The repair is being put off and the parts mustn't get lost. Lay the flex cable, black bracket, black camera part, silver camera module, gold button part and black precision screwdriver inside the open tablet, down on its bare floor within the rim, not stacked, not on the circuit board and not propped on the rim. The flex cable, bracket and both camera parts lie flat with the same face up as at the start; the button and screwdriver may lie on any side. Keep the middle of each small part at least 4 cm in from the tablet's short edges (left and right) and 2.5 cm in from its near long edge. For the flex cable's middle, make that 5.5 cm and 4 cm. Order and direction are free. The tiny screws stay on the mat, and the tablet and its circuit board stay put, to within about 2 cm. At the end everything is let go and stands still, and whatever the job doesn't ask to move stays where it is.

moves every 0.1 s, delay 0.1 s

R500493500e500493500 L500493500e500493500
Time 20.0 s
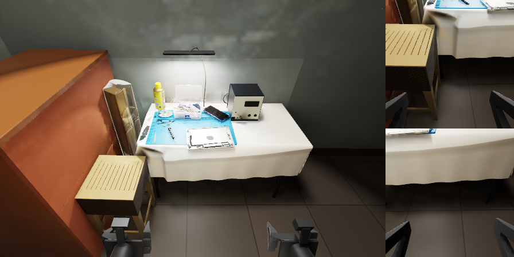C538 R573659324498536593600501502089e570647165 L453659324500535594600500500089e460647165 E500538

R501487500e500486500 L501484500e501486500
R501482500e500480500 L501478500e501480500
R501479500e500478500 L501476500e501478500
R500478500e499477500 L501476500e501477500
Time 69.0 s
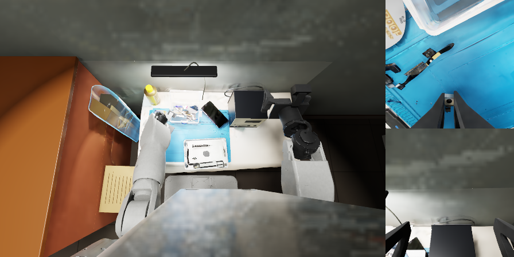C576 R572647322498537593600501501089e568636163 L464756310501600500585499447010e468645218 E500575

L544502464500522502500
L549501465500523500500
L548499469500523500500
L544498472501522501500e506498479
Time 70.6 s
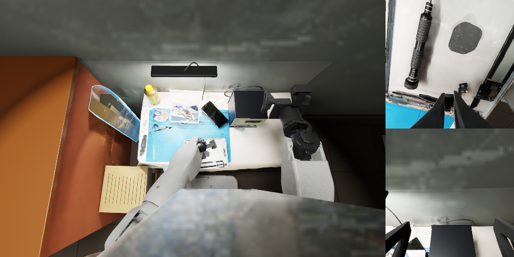C576 R572647322498537593600501501089e568636163 L505757282499600500533500406010e461645202 E500575

L517499493500509500500
Re500499500 L510499496501509501500e492500507
L508505497501511501500
L507511498501512500500
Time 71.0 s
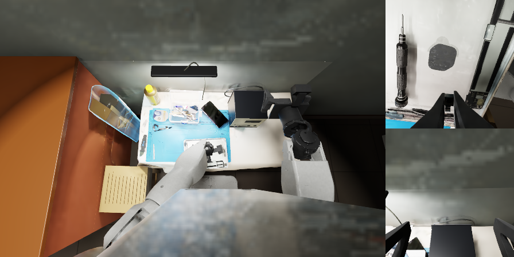C576 R572647322498537593600501501089e568636163 L512757279500600499522499402010e459646204 E500575

Re500499500 L499509503501509501500e497500512
L497508504501503501500
L496509505
Re500499500 L498506504e502499506
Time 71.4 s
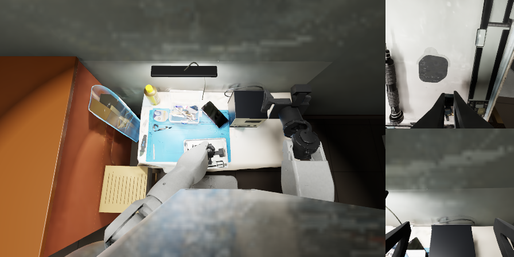C576 R572647322498537593600501501089e568636163 L513761278499600499513499401010e459646207 E500575

L501504501
L502504504
L502503505
L502503503
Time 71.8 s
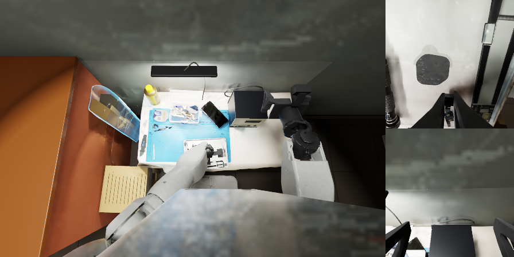C576 R572647322498537593600501501089e568636163 L512764278499600499513499401010e460646208 E500575

L502501503501500500517
Re500499500 L501499503501500500517e500499502
L501499504501500500512
L499499504
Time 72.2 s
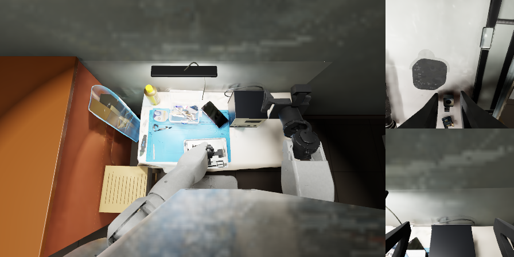C576 R572647322498537593600501501089e568636163 L513765278499600499513499401025e461646209 E500575

L499499504
L499499503
L499499503
L499499503
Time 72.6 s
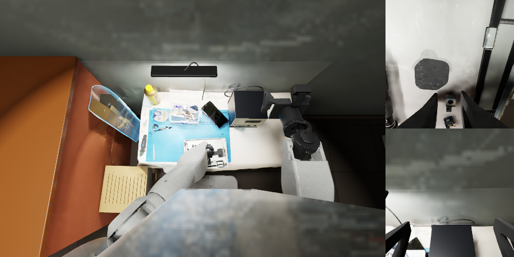C576 R572647322498537593600501501089e568636163 L512765278499600499513499401025e461646209 E500575

L500499501
hold
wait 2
L500487500500503500500
L500474500500506500500
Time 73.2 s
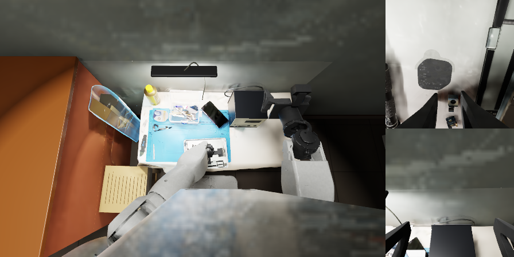C576 R572647322498537593600501501089e568636163 L513765278499600499513500401025e459646209 E500575

L487467508501515500500
L471468515501521502500
L453483523500525503500
L443493534501525503500e458492524
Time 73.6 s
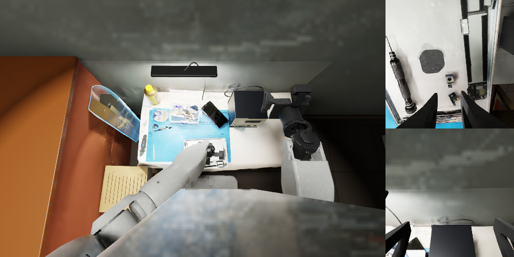C576 R572647322498537593600501501089e568636163 L510754279500600498489498401025e448645211 E500575

L442497538502525503500e463491525
L447498531500524502500
L450499526499525502500
L448499528499525503500
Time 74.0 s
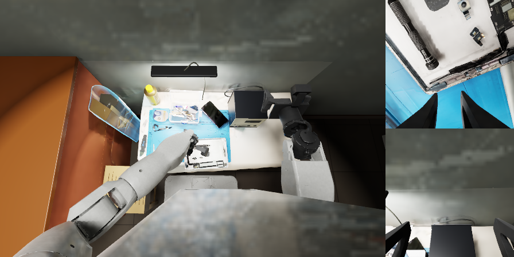C576 R572647322498537593600501501089e568636163 L491753291498600500455499411025e433642220 E500575

L446498531500524503500
L446498532500524503500
L446497532500524503500
L447498530499525503500
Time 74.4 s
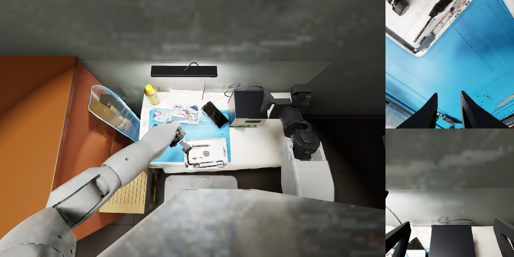C576 R572647322498537593600501501089e568636163 L473753301495600499427496432025e422636230 E500575

L447497531499525502500
L447497531499524502500
L447498531499524503500
L448499531499524503500
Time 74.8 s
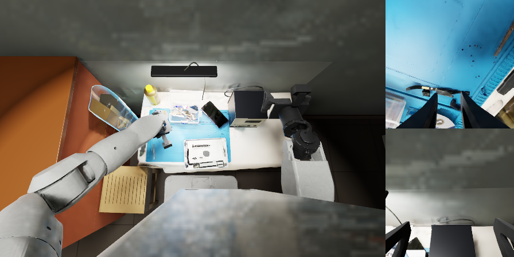C576 R572647322498537593600501501089e568636163 L455753311494600499408494462025e415631240 E500575

L464507525498521502500
L478515520499518502500
L492517512499510502500
L506514507
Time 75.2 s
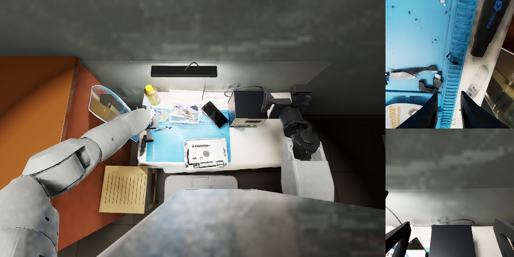C576 R572647322498537593600501501089e568636163 L439757320489599500401489489025e414627249 E500575

L511511503
L506509501
L501506502
L500503503
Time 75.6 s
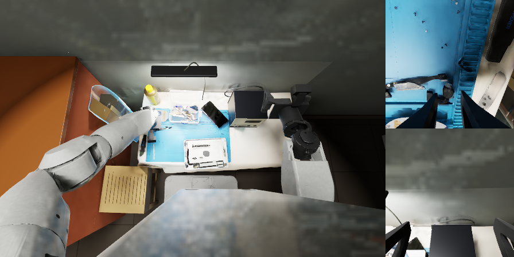C576 R572647322498537593600501501089e568636163 L443762320491600499401491491025e420629251 E500575

L500502503
L502501501
L504500501
L503499501
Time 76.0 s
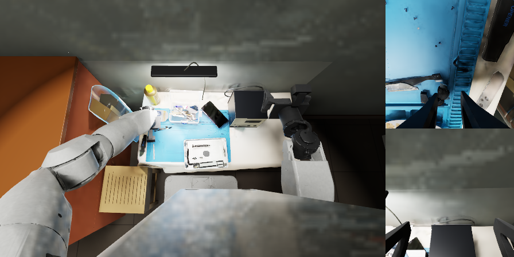C576 R572647322498537593600501501089e568636163 L442763320490600499401490491025e421629252 E500575

L502499500
L502499501
hold
hold
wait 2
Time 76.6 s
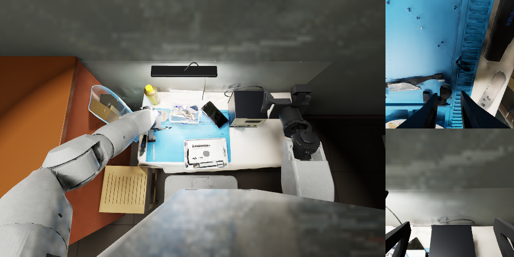C576 R572647322498537593600501501089e568636163 L442763320490600499401490491025e422629252 E500575

hold
L501501500
L502502500
L502503500
L501504500
L500504500
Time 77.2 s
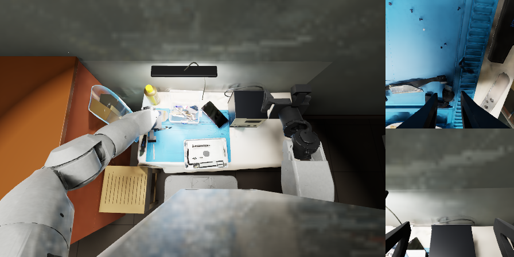C576 R572647322498537593600501501089e568636163 L443764320491600499401490491025e423629252 E500575

L499503501
L499502501
L499502501
L499502501
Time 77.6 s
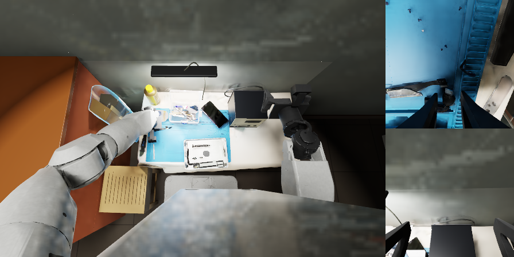C576 R572647322498537593600501501089e568636163 L443766320490600499401490491025e425630253 E500575

L500502500
L499503500
L499504500
L499503501502499500495
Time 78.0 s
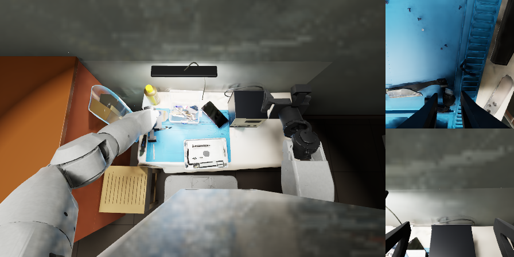C576 R572647322498537593600501501089e568636163 L443766320491600497401490492025e426630254 E500575

L500501503503499500495
L499501503503499500492
L497501502503499501492
L496501502502499501492
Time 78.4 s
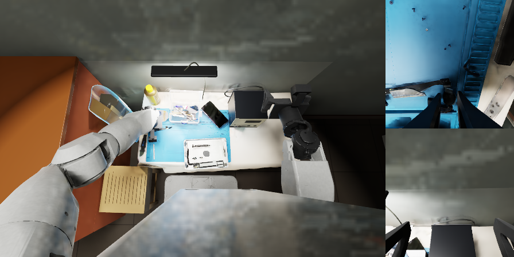C576 R572647322498537593600501501089e568636163 L444766320492600497401491492016e426630254 E500575

L495501502502499501494
L494501502502499501495
L493501502502499502495
L492500502
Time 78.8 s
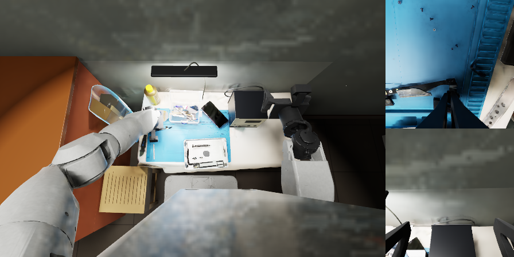C576 R572647322498537593600501501089e568636163 L445766321493600498401492492003e426630254 E500575

L492501501
L491501501
L491500501
L491500501
L491501501
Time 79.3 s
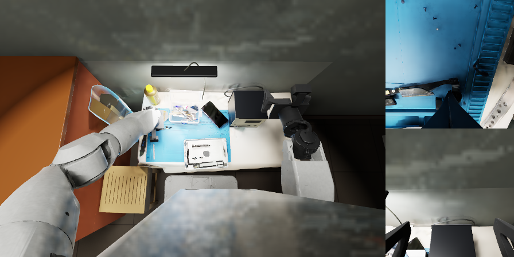C576 R572647322498537593600501501089e568636163 L446766321492600498401492492000e426630254 E500575

L491501501
L491501501
L491500501
L491491499
L491482496
L490472491500499500526
L490467489499499500526
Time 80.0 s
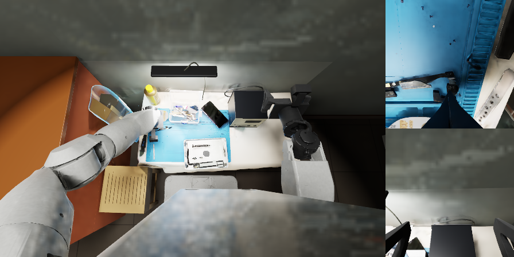C576 R572647322498537593600501501089e568636163 L445762321490600500401490492004e421629252 E500575

L487475490499499500519
L484484492
L487498494
L494506496
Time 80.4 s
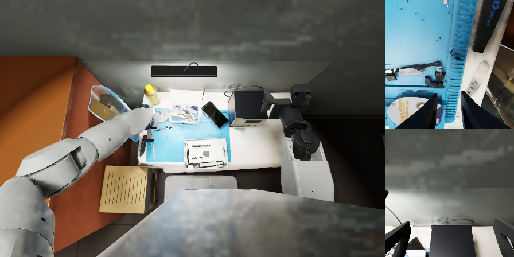C576 R572647322498537593600501501089e568636163 L441753319490600500401490491026e411625248 E500575

L498513499
L502516501
L502517501
L502514504
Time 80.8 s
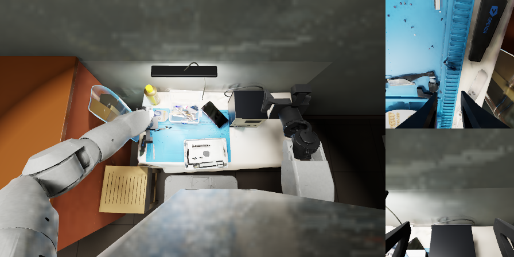C576 R572647322498537593600501501089e568636163 L440758317490600499401490491026e413627248 E500575

L501510506
L500509504
L500506502
L500504501
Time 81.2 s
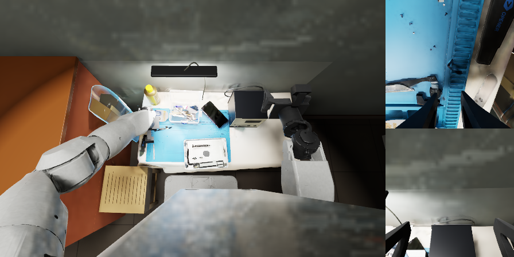C576 R572647322498537593600501501089e568636163 L440763319491600499401491491026e419628251 E500575

L500502501
L499501502
hold
hold
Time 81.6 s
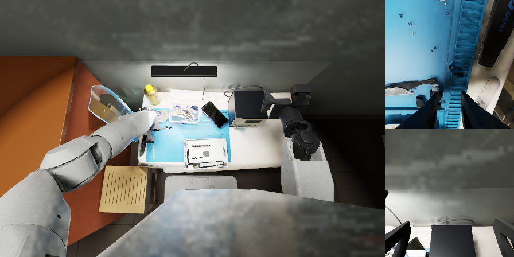C576 R572647322498537593600501501089e568636163 L440764319491600499401490491026e420629251 E500575

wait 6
L500491500501497500500
L500482500501495500500
L501480499501486498500
L494485497501479499500
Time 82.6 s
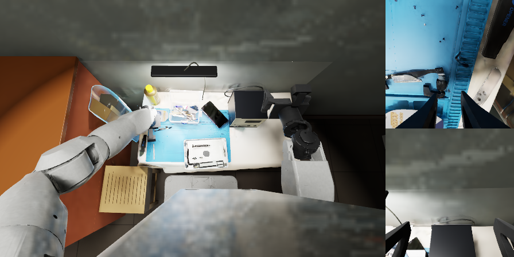C576 R572647322498537593600501501089e568636163 L442759321491600500402491484026e418628250 E500575

L496491492501476499500
L500493489501477499500
L507494489501477499500
L509494491501476499500
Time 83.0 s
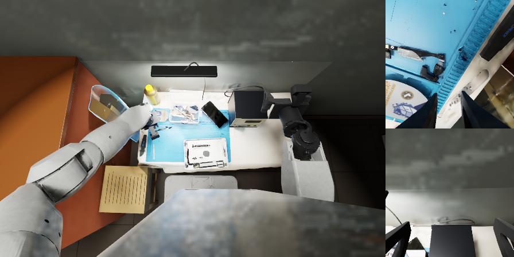C576 R572647322498537593600501501089e568636163 L441755321492600500412493453026e415629244 E500575

L511495493501476498500
L513497492501476498500
L516500490500477498500
L517501490500477498500
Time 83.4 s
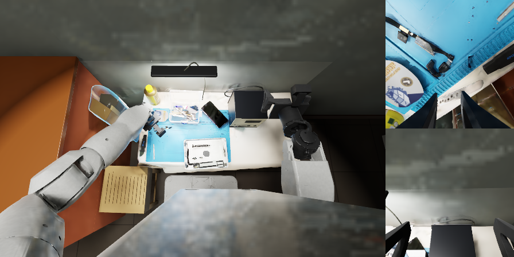C576 R572647322498537593600501501089e568636163 L443752320493600501434496425026e416632239 E500575

L517502491500476498500
L516501492501476498500
L516502492500476498500
L516502491500477497500
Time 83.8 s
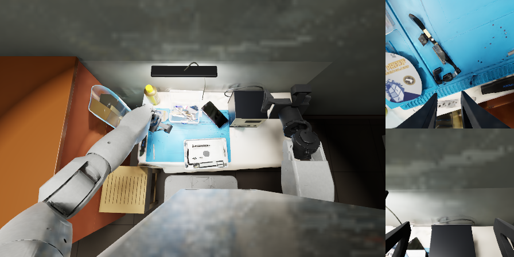C576 R572647322498537593600501501089e568636163 L448752319495600501463499407026e421635235 E500575

L516504492500476497500
L515505492500476498500
L514508493500476498500
L514509495500476498500
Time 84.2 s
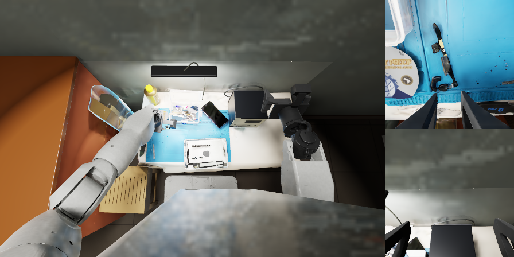C576 R572647322498537593600501501089e568636163 L452753318497600501496501400026e427638232 E500575

L509513495499479498500
L506515496499482498500
L504515498499489498500
L503515498499496499500
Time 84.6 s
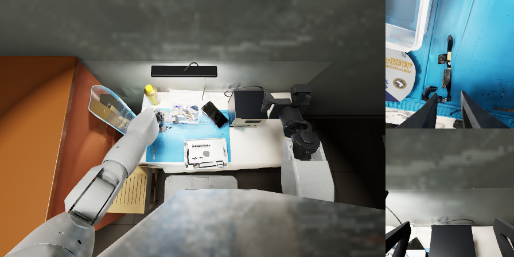C576 R572647322498537593600501501089e568636163 L455758318499600501523501403026e435640231 E500575

L502512500
L502508504
L502504505
L502503504
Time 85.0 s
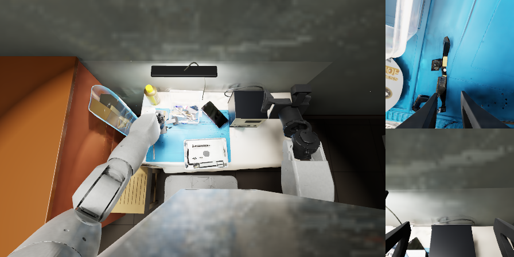C576 R572647322498537593600501501089e568636163 L455763317499600500526500403026e439641234 E500575

L501502501
L501501499
L502500500
hold
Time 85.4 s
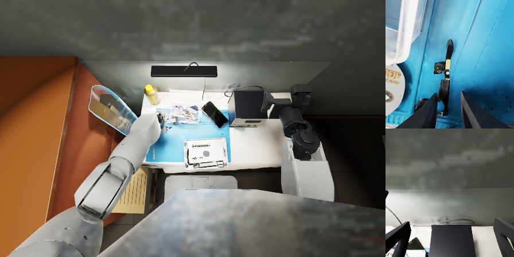C576 R572647322498537593600501501089e568636163 L455764318499600500526500403026e440641235 E500575

hold
L502499501
hold
hold
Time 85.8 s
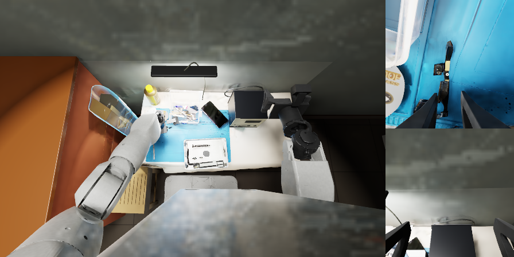C576 R572647322498537593600501501089e568636163 L455764318499600500525500403026e440641235 E500575

hold
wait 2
L500501502
L501502503
L501502503
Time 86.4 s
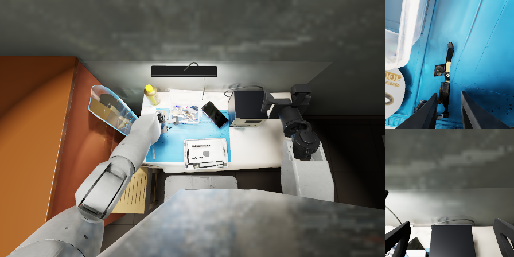C576 R572647322498537593600501501089e568636163 L455764318499600500525500403026e441641236 E500575

L502502503
L501503501
L500503500
L500502500
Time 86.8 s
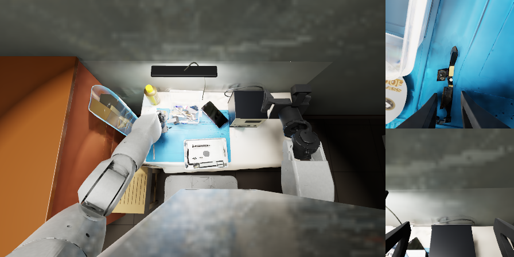C576 R572647322498537593600501501089e568636163 L455766319499600500525500403026e442640237 E500575

L500502500
L501502501
L500502500
L501502500
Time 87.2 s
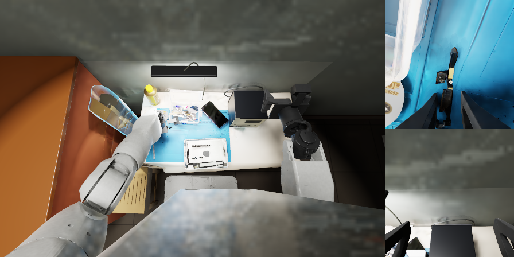C576 R572647322498537593600501501089e568636163 L455767319499600500525500403026e443640238 E500575

L500502501
L500501500500500500495
L500500501501500500495
L500500501501500500492
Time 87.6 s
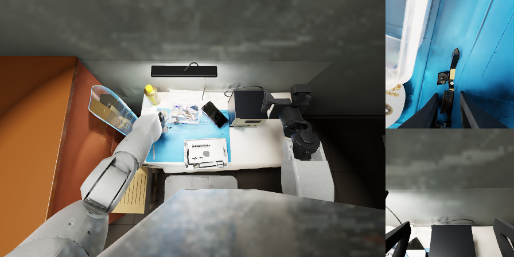C576 R572647322498537593600501501089e568636163 L455767319499600500526500403023e444640239 E500575

L501500498500500500492
L501500498500500500492
L501500498500500500494
L500500498500500500495
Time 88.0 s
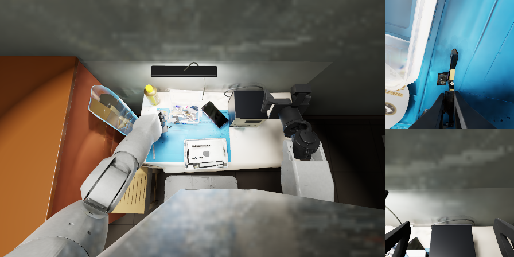C576 R572647322498537593600501501089e568636163 L455767320499600500526501403011e444640239 E500575

L500500498500500500495
L500500498499500500495
L500500498499500500495
L500499499500500500506
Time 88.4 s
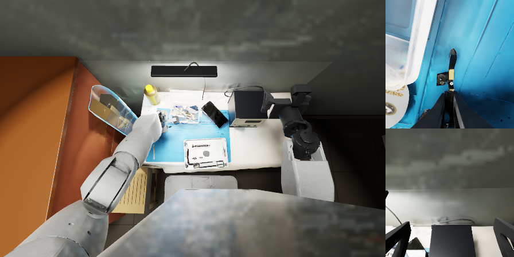C576 R572647322498537593600501501089e568636163 L455767320499600500526501403010e444640239 E500575

hold
hold
hold
hold
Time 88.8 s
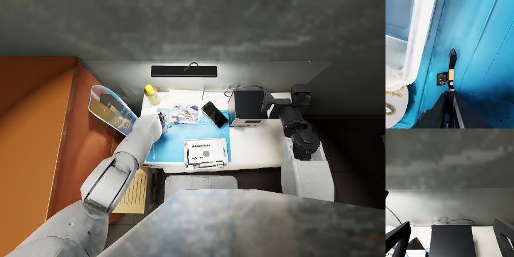C576 R572647322498537593600501501089e568636163 L455767320499600501526501403010e444640239 E500575

L500498496
L500496494
L501485494
L498475498
L512471494501503501500
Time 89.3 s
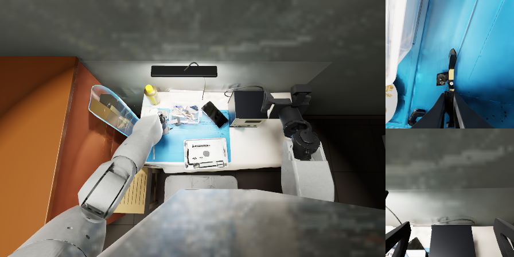C576 R572647322498537593600501501089e568636163 L458764316500600499526499403010e441641234 E500575

L528474485501506501500
L547485475501507500500
L559496467501507500500
L562500466500507500500
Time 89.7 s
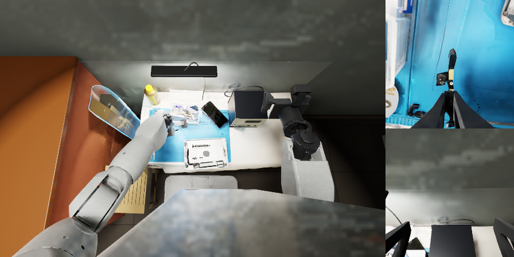C576 R572647322498537593600501501089e568636163 L469756311499600500519500402010e437642226 E500575

L563499468500507499500
L563497473501506499500
L562496474501506500500
L559497475501506499500
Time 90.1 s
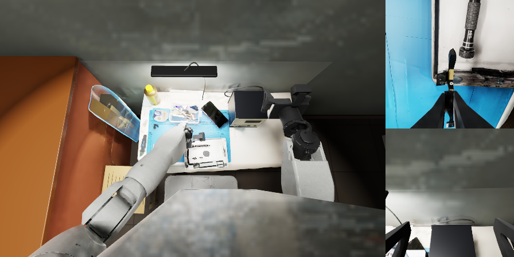C576 R572647322498537593600501501089e568636163 L491757296499600499510499401010e445644218 E500575

L557498476501506499500e530503486
L539505484501505500500e528502491
L528511489501504500500
L512513497
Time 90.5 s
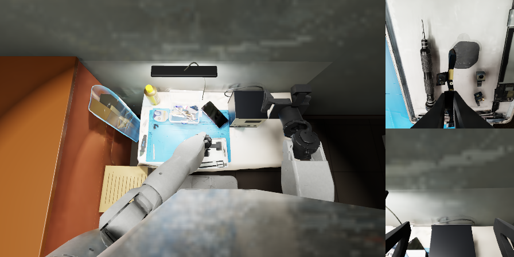C575 R572647322498537593600501501089e568636163 L511758287499600499502499400010e455645215 E500575

L500512502
L498509507
L499506509
L503502509
